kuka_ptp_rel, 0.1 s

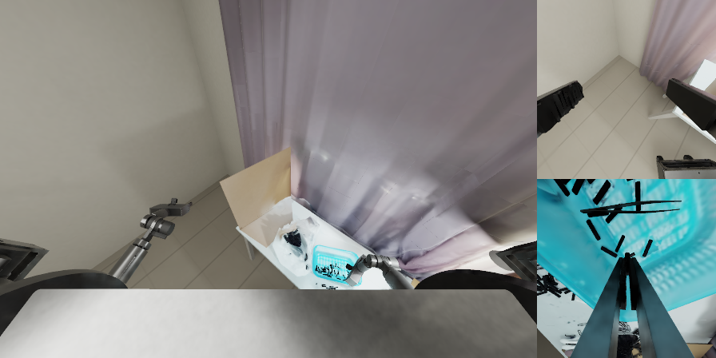R joints 92 -76 -69 -43 5 50 -54, 316 -490 54, 0 -1 -100, 72 -70 1, 4. L joints 83 80 -92 -80 12 43 -20, 635 530 363, 74 0 -67, 0 -100 0, 96. Torso joints 477. Base. Camera 61 0 1237, 66 1 -75, 0 -100 -1

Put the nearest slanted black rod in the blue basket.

R: PTP_REL {A1 1.95, A2 0.31, A3 0.38, A4 4.21, A5 -0.39, A6 -2.44, A7 -2.16}
R: GRIP(0.0)
L: GRIP(95.7)
